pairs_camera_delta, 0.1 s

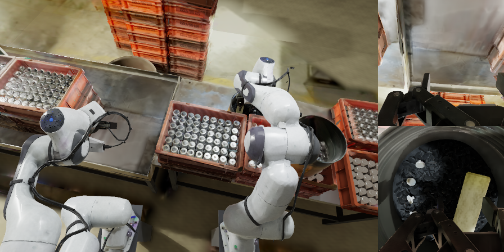R 329 -96 1213, -7 60 80, -100 -7 -3, 55. L -376 -3 918, 2 4 100, -100 -7 3, 88. Camera 1192, 1 -49 -87

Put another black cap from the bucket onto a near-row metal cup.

R: position x=+26 y=+2 z=+8 rotation rx=-6.5 ry=+0.5 rz=-12.4 grip=-31
